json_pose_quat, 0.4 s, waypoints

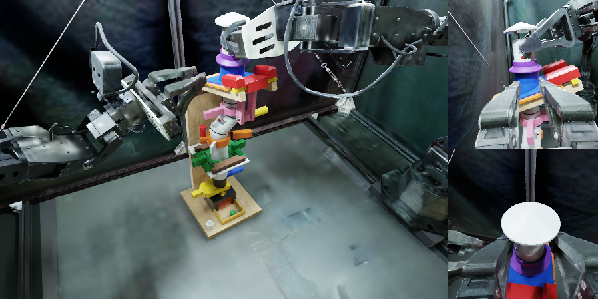R 233 -43 425, 91 29 -31, 30 -95 -2, 36. L 216 34 377, 17 -93 31, -98 -18 0, 22. Camera -225 189 633, 67 -32 -67, -42 -91 1
{"right": {"position": [0.233, -0.043, 0.425], "rotation": [0.094, -0.801, -0.117, -0.579], "gripper": 0.036}, "left": {"position": [0.216, 0.034, 0.377], "rotation": [0.521, 0.450, -0.375, 0.621], "gripper": 0.022}}

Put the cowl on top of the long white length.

{"right": {"position": [0.232, -0.042, 0.424], "rotation": [0.044, -0.809, -0.059, -0.584], "gripper": 0.033}, "left": {"rotation": [0.522, 0.449, -0.375, 0.621], "gripper": 0.023}}
